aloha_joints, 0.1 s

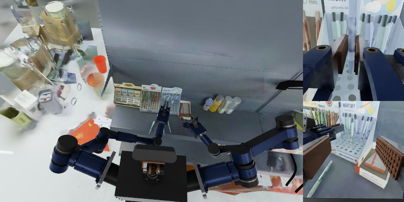R joints -45 22 -141 -44 59 116, 416 -216 148, 83 49 -26, 50 -87 -1, 59. L joints 34 114 -44 35 75 -120, 549 -76 98, 99 -16 -6, -16 -99 0, 9. Camera -187 9 1272, 54 2 -84, 8 -100 2
[0.588, 1.982, -0.760, 0.603, 1.317, -2.091, 0.12, -0.786, 0.377, -2.465, -0.769, 1.025, 2.027, 0.78]

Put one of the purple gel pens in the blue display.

[0.606, 2.003, -0.716, 0.621, 1.304, -2.109, 0.06, -0.786, 0.377, -2.465, -0.769, 1.025, 2.027, 0.80]
